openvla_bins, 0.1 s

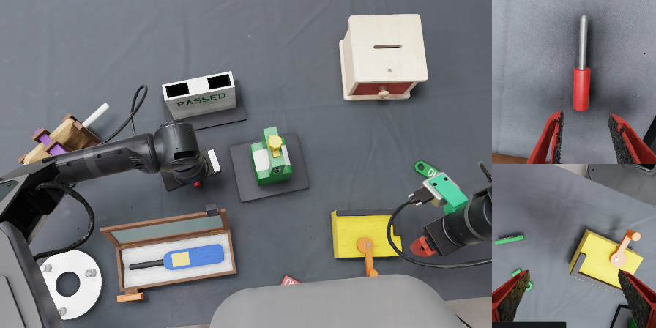R 333 123 725, 1 30 96, -90 42 -12, 98. L -104 31 884, 1 23 97, 94 -34 7, 34. Camera 921, 0 -22 -98

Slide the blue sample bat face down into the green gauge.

128 128 128 128 128 128 255 128 128 128 128 128 128 90
